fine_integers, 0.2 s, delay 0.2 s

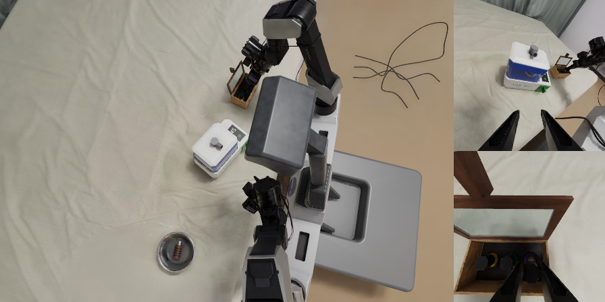R 271 -414 82, 32 -7 -94, -20 -98 0, 18. L 165 42 214, 38 -54 -75, -43 -82 37, 30. Camera 207 206 1051, 7 -28 -96, -97 -26 0
27060,-41374,8183,30480,-3102,5192,1844,16519,4225,21368,25092,-4530,6852,2983

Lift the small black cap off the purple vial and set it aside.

26525,-45630,9643,30385,-3041,5556,852,16518,4220,21375,25087,-4533,6852,2968
